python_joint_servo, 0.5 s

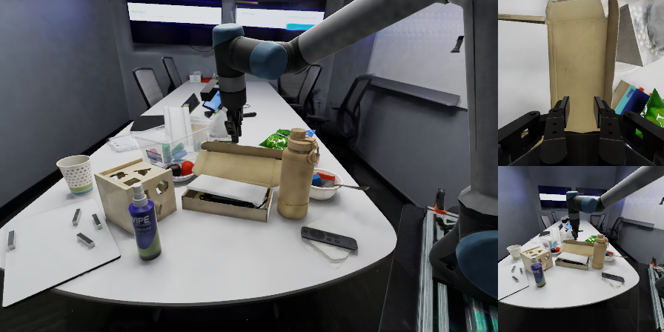R joints -188 -70 96 -124 -104 -32, 633 -15 204, 9 -25 -96, 38 -89 27, 30. Camera 187 565 446, 51 -75 -43, -82 -57 3
arm.servo_j([-3.286, -1.216, 1.681, -2.166, -1.808, -0.562])
arm.gripper.move(0.030)

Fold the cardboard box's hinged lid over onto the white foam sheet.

arm.servo_j([-3.472, -1.071, 1.529, -2.027, -1.567, -0.730])
